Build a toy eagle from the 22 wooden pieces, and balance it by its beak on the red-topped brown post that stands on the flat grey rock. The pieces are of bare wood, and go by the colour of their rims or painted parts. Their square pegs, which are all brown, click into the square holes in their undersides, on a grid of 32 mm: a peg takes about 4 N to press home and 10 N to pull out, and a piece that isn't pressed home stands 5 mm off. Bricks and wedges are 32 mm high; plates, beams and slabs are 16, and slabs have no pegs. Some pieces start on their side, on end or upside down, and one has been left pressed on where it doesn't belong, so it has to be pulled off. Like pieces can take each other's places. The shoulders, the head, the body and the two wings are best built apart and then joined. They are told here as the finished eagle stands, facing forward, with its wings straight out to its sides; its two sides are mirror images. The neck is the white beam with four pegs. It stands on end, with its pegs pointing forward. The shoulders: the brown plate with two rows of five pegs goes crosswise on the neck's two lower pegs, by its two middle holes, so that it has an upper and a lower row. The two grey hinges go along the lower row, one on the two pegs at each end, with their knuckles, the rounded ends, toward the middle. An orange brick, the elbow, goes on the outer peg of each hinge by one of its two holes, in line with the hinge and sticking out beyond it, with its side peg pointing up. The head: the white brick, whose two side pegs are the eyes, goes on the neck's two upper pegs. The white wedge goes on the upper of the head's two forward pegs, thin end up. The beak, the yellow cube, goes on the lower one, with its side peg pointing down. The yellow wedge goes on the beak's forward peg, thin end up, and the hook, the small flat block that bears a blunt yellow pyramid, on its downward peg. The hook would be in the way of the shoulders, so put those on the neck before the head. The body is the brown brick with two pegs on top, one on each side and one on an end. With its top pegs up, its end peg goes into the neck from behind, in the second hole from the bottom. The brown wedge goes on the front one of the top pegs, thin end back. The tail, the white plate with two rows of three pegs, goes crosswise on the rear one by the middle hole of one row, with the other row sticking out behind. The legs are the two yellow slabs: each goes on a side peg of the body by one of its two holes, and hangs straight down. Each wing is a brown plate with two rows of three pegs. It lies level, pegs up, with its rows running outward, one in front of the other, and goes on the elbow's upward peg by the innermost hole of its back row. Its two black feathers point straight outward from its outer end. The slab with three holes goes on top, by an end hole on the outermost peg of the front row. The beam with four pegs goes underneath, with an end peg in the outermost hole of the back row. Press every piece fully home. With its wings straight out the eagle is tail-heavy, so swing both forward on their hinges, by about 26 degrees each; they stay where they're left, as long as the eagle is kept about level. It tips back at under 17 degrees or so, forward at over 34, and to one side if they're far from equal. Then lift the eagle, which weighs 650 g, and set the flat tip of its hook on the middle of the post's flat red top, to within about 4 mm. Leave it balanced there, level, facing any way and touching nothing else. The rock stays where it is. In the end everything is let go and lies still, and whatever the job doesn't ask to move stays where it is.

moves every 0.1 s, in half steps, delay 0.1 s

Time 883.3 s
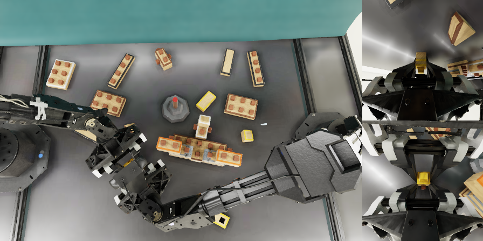C573 R470674265454570554575499566030 L468668267528589463575503566030

R519548493500498488490 L517462492499500490490
R521546495500500488490 L517460492499500490490
R521546491500500488490 L521458493500500488490
R521546493500500488490 L523456493500500488490
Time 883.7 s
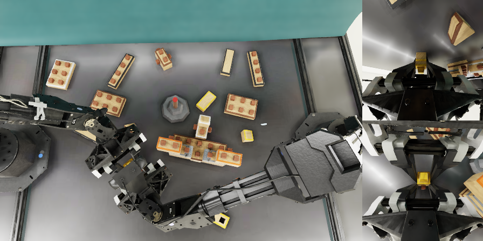C573 R469674265454570554575499566030 L468668267528589464574504567030

R519544493497500490490 L523450493500500488490
R523550491500500488490 L523446493500500488490
R521548493498500488490 L525442493500500488490
R523552493498500488490 L525440491500500486490
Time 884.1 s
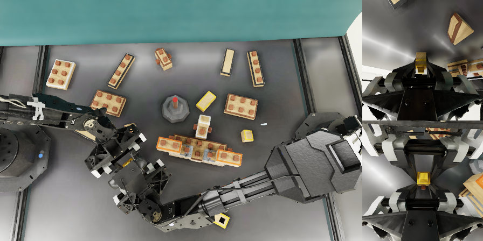C573 R469673266453570554575499566030 L467667267527590465574504567030

R517540490497500490490 L523446493498500486490
R517534492499500490490 L519452493498502486490
R514526490497500492490 L519456493496502487490
R514526490497498494490 L517462494495500489490
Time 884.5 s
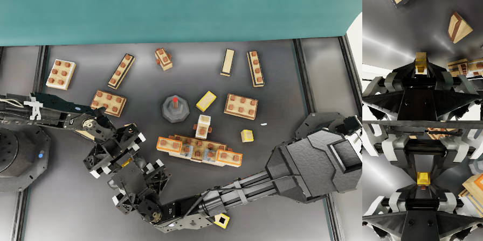C573 R469671265453570554575500566030 L467666267527589464574505567030

R511526491499500494490 L517464494495500489490
R509520491499498494490 L515466496497500490490
R509518493 L514468498497500490490
R509516493499498494490 L513468496497500490490
